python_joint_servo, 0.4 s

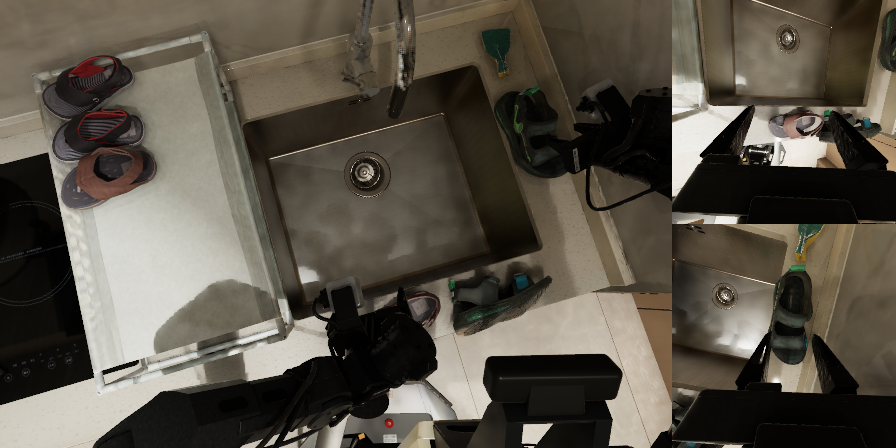R joints 10 110 -112 28 3 -17, 547 -227 330, 54 21 -82, 43 -90 5, 50. L joints -65 83 -48 5 49 -59, 274 119 347, 56 -14 -82, 24 -91 32, 94. Camera 295 194 1054, 14 -3 -99, -2 -100 3
right.servo_j([0.183, 1.923, -1.957, 0.490, 0.052, -0.288])
right.gripper.move(0.050)
left.servo_j([-1.140, 1.455, -0.835, 0.094, 0.850, -1.033])
left.gripper.move(0.094)

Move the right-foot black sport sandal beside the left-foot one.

left.servo_j([-1.210, 1.541, -0.791, 0.085, 0.825, -1.186])
